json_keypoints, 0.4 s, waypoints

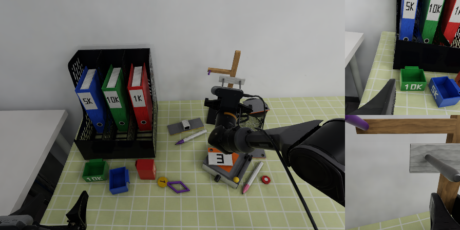R 525 -147 141, 96 -26 -10, -26 -96 0, 16. L 172 294 156, 96 -2 -29, 0 -100 9, 100. Camera 23 24 591, 67 4 -74, 0 -100 -5
{"right": {"points": [409.4, -116.0, 152.0, 529.3, -130.2, 140.6, 519.9, -164.8, 140.6]}, "left": {"points": [57.1, 296.4, 190.8, 172.1, 233.9, 161.5, 171.7, 353.2, 150.5]}}

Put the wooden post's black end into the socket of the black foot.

{"right": {"points": [426.9, -110.5, 135.6, 545.3, -129.8, 125.1, 540.5, -149.2, 125.2]}, "left": {"points": [57.1, 296.3, 190.8, 172.1, 233.9, 161.6, 171.7, 353.1, 150.5]}}
